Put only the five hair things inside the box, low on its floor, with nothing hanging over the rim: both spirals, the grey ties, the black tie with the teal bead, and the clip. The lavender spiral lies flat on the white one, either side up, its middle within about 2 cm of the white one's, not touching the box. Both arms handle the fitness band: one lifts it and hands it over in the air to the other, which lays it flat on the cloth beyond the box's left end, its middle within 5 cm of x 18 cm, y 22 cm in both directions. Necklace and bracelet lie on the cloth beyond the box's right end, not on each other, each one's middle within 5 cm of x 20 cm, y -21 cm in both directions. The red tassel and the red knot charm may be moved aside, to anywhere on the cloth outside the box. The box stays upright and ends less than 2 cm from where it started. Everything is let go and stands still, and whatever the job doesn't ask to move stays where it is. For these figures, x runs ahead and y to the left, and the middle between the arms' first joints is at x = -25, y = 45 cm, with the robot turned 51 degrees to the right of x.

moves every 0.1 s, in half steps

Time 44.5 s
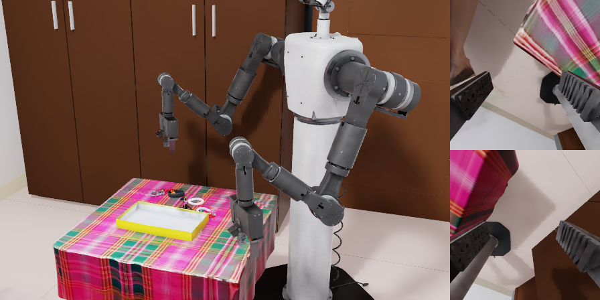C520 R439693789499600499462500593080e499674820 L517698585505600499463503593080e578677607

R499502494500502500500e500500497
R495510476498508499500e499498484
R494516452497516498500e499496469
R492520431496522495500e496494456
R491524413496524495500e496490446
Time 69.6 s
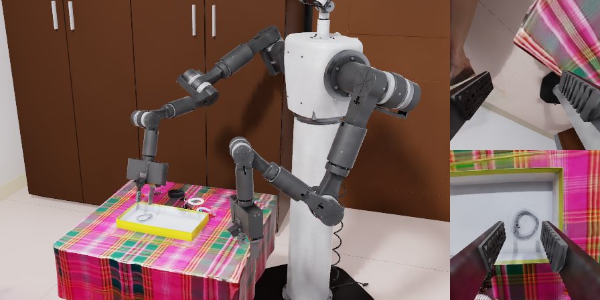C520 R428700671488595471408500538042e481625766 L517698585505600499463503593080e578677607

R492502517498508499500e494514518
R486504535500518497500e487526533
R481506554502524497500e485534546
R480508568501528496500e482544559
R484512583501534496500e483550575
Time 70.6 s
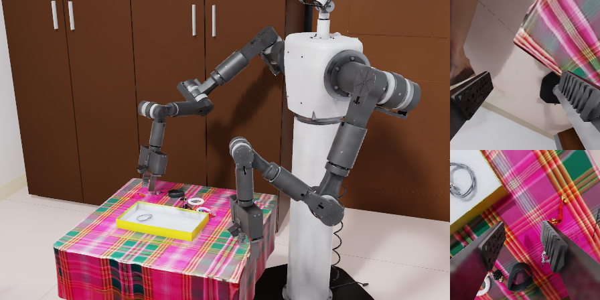C520 R427703709480597483443503582042e476645799 L517698585505600499463503593080e578677607

R525516592504528501500e503532578
R525514580504522501500e504526566
R522512560503516500500e505518549
R513508535502510501500e502510530
R503504515e501504511
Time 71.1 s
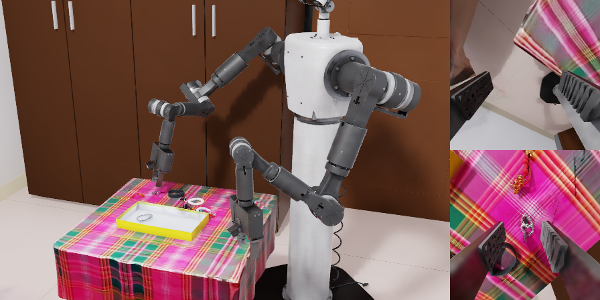C520 R433706724477597489458500591042e476650812 L517698585505600499463503593080e578677607

R500500503
R502500501
hold
hold
hold
R500512500
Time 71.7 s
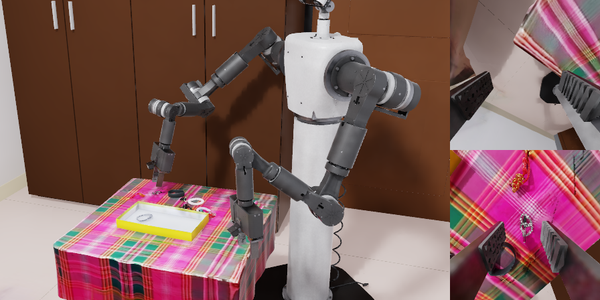C520 R433706725477597489458500591042e477651813 L517698585505600499463503593080e578677607

R498524499
R500526500
R500526500
R498528499
R501520498
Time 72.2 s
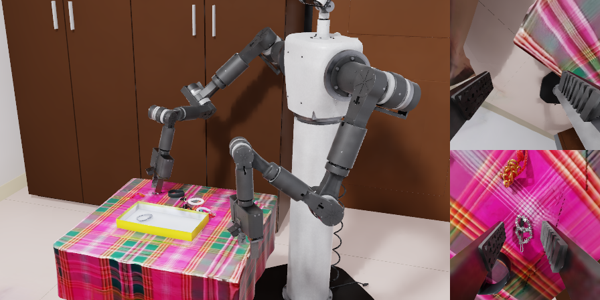C520 R432712725477597490458500591042e478653813 L517698585505600499463503593080e578677607

R501514498
R498514499
R500512500
R500508500
R500504500
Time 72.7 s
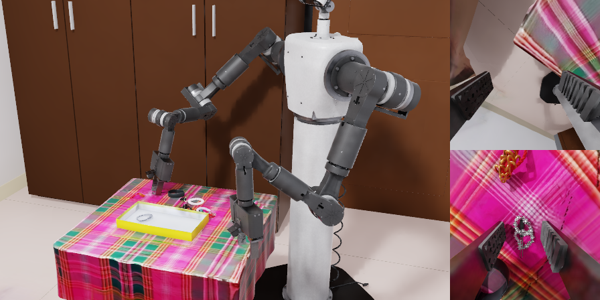C520 R432715725477597490458500591042e479653813 L517698585505600499463503593080e578677607

hold
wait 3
R500500500500500500495
R501500498500498500495
R500502500500498500490
R500500500500500500490
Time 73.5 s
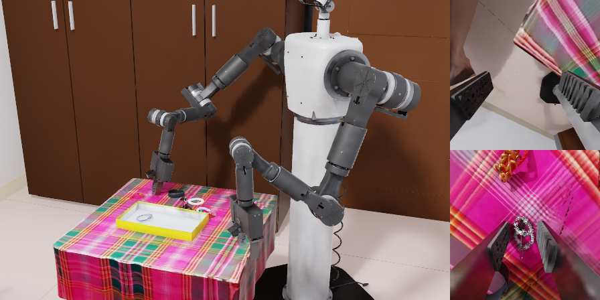C520 R432715725477597490457500590031e479653813 L517698585505600499463503593080e578677607

R500500500501500498490
R500500500500500500490
R500500500500500500490
R500500500500500500490
R498500499500500500495
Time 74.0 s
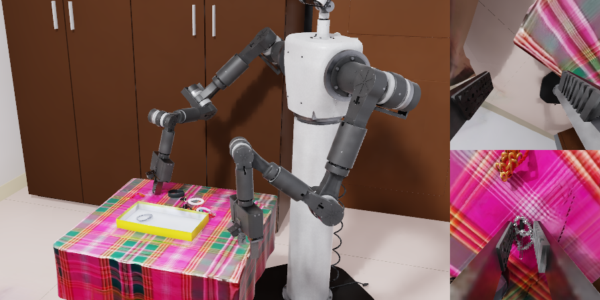C520 R432716725477597490457500590023e479653812 L517698585505600499463503593080e578677607

R500500500500500500495
R500488500500500500495
R500476500500500500505
R498470499
R498470499
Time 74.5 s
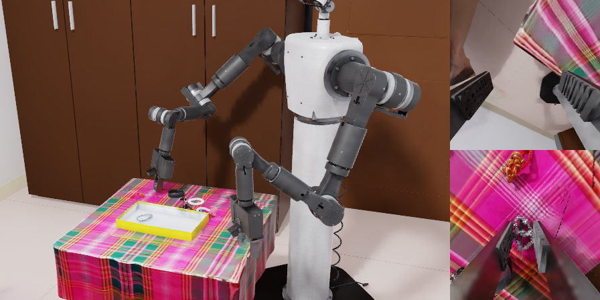C520 R433712725478597490457500590023e478652812 L517698585505600499463503593080e578677607

R498482499
R498482499
R500474500
R497470500
R497470500
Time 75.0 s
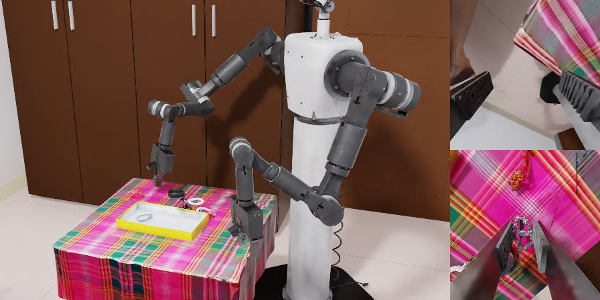C520 R433706725478597490457500590023e477650812 L517698585505600499463503593080e578677607

R498482499
R498494499
hold
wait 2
R497498490500498500500e499496492
R493498467498490499500e498490470
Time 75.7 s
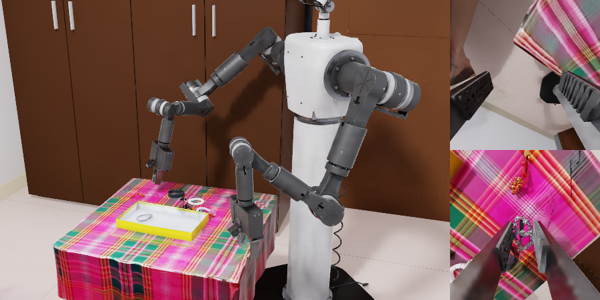C520 R432704724478597490455499590023e476649810 L517698585505600499463503593080e578677607

R490496434500480497500e498482443
R491494407500472497500e499472419
R496490384497466498500e503464404
R505488372497462498500e509456393
R516486368497458500500e515448388
